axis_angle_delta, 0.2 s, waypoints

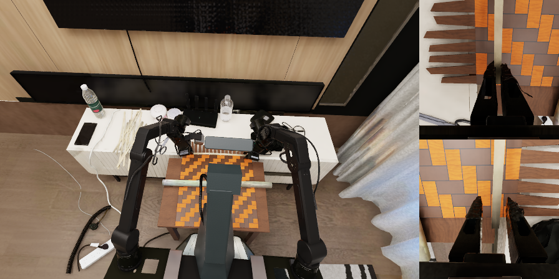R 429 -129 80, 0 37 -93, 100 1 0, 22. L 423 143 84, 3 -38 -93, -100 -6 0, 7. Camera -147 26 1049, 56 3 -83, 6 -100 1

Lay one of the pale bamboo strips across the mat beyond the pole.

right position: 0.0 0.0 0.0; gripper: 0.0
left position: 0.0 0.0 0.0; rotation: 0.16 0.04 -0.99 0.1; gripper: 0.0
